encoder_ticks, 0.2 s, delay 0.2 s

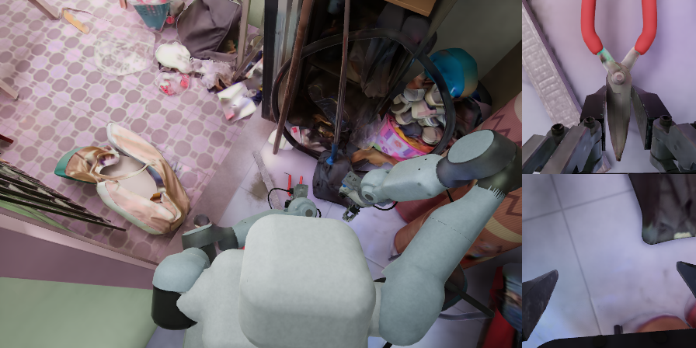R joints 49 60 -139 109 100 -20 3, 340 -272 198, 0 0 -100, 82 -57 1, 101. L joints 41 -84 38 -75 -84 23 -70, 387 -67 54, 34 2 -94, -1 -100 -3, 21. Camera 3 53 1427, 35 2 -94, 7 -100 1
2606,2726,470,3285,3180,1815,2085,101,2516,1091,2475,1192,1092,2305,1252,21

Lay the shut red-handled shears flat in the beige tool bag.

2606,2726,470,3285,3180,1815,2085,101,2431,1211,2512,982,915,2488,1107,0
